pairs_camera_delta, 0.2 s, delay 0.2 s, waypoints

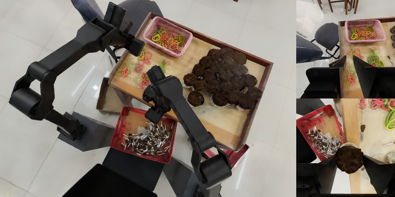R 63 35 719, 1 28 96, 57 -79 22, 56. L -82 -256 696, 32 -29 90, 84 53 -13, 17. Camera 921, 1 -24 -97

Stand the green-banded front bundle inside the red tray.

R: position x=-93 y=+39 z=-10 rotation rx=+0.0 ry=+0.1 rz=+0.2 grip=-6 | L: position x=-1 y=+0 z=+0 rotation rx=+0.0 ry=-0.1 rz=+0.0 grip=+1
